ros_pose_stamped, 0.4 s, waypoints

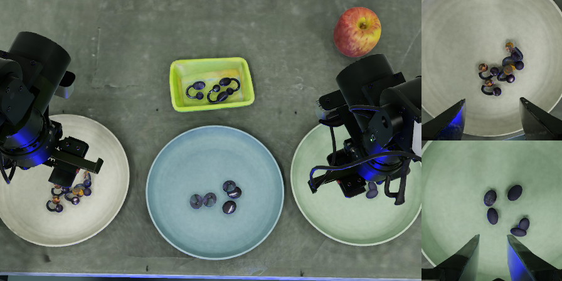R 261 -196 68, -1 0 -100, 40 -92 0, 21. L 254 219 107, -1 1 -100, -31 -95 0, 42. Camera 26 6 866, 34 0 -94, 3 -100 1
right_pose: {position: {x: 0.2613, y: -0.1965, z: 0.0681}, orientation: {x: 0.979, y: 0.203, z: -0.004, w: 0.000}}
right_gripper: {position: 0.0208}
left_pose: {position: {x: 0.2542, y: 0.2185, z: 0.1065}, orientation: {x: -0.987, y: 0.157, z: 0.007, w: 0.002}}
left_gripper: {position: 0.0417}

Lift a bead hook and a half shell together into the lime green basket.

right_pose: {position: {x: 0.2613, y: -0.1965, z: 0.0521}, orientation: {x: 0.980, y: 0.199, z: -0.005, w: 0.001}}
right_gripper: {position: 0.0204}
left_pose: {position: {x: 0.2339, y: 0.2280, z: 0.0565}, orientation: {x: -0.973, y: 0.233, z: 0.008, w: 0.002}}
left_gripper: {position: 0.0421}
